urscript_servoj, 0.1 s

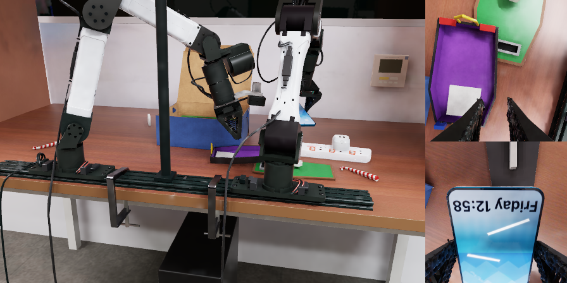R joints -8 113 91 -52 -11 -28, 440 -279 105, 30 15 -94, 37 -93 -3, 76. L joints -64 106 78 -43 9 13, 167 -132 91, 1 -35 -94, -98 -20 6, 23. Camera -749 -257 367, 93 19 -31, 20 -98 1
servoj([-0.1368, 1.9771, 1.5862, -0.8993, -0.1894, -0.4852]) # right
rq_move(36) # right
servoj([-1.1119, 1.8529, 1.3555, -0.7483, 0.1522, 0.2343]) # left
rq_move(190) # left

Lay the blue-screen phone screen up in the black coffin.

servoj([-0.1264, 1.9105, 1.6047, -0.8892, -0.2057, -0.4868]) # right
rq_move(156) # right
servoj([-1.1241, 1.8676, 1.3637, -0.7476, 0.1257, 0.2298]) # left
rq_move(191) # left
